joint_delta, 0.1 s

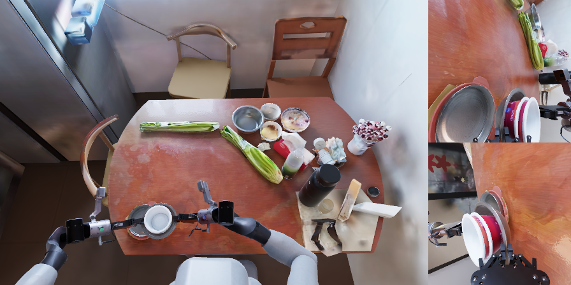R joints 28 20 -55 -104 128 28 -49, 327 146 104, 10 80 -60, -1 -60 -80, 5. L joints -20 92 55 -96 -112 43 -34, 327 296 104, 24 -78 -58, -1 -60 80, 9. Camera 53 -20 1241, 49 -1 -87, -5 -100 -2

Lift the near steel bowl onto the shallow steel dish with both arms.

R508477492519492493497495 L497492497531524513470491
